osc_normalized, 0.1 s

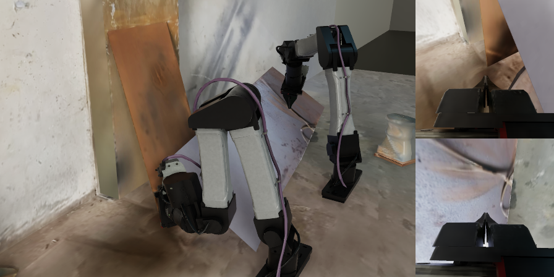R 307 -558 116, 17 -50 -85, -98 -16 -10, 0. L 339 203 45, 84 -50 -20, -51 -86 1, 0. Camera -260 922 631, 50 -78 -39, -84 -54 -1

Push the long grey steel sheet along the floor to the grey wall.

[-0.031, 0.030, 0.092, -0.004, 0.011, 0.066, 1.00, 0.000, -0.001, -0.003, 0.000, 0.000, 0.000, 1.00]
